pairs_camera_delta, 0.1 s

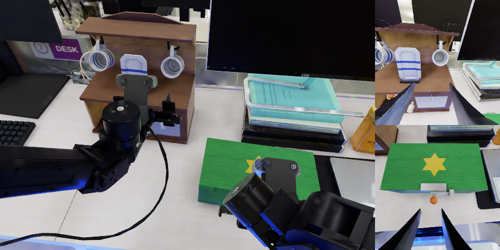R 147 166 513, 10 10 99, 98 14 -11, 36. L -82 -67 622, 22 -64 74, 98 12 -19, 72. Camera 607, 0 -69 -72

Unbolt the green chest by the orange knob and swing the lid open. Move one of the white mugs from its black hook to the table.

R: position x=+2 y=+1 z=-2 rotation rx=-0.5 ry=+0.5 rz=+0.0 grip=-1 | L: position x=+13 y=-22 z=+9 rotation rx=+1.2 ry=-2.0 rz=-0.1 grip=-1
